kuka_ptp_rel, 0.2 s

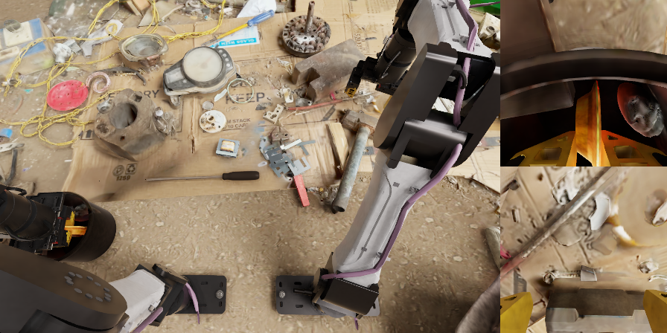R joints -18 137 123 -76 0 6, 442 -295 57, 1 0 -100, -41 -91 0, 78. L joints 60 81 52 -55 -4 -35, 115 367 70, -1 12 -99, 100 9 0, 14. Camera 38 -9 573, 39 2 -92, 1 -100 -2

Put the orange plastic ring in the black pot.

R: PTP_REL {A1 -0.09, A2 0.03, A3 -0.06, A4 0.13, A5 0.06, A6 -0.03}
R: GRIP(77.9)
L: PTP_REL {A1 0.03, A2 0.05, A3 0.18, A4 -0.11, A5 0.01, A6 0.04}
L: GRIP(8.4)
